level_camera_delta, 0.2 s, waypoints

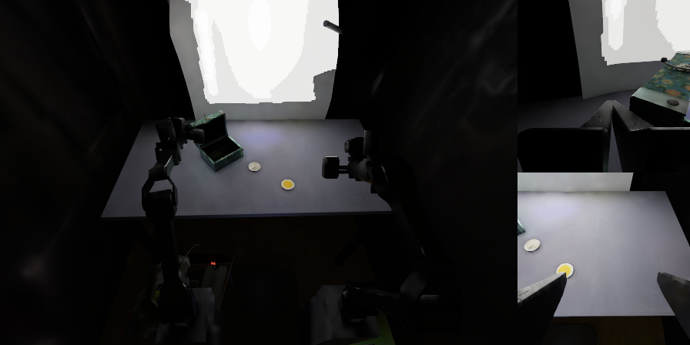R 286 539 492, -3 66 75, 100 0 4, 86. L -288 654 806, 17 19 97, 98 0 -17, 0. Camera 804, 2 76 64, 100 -2 0

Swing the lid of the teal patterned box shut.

R500500500 L522494480492504501500
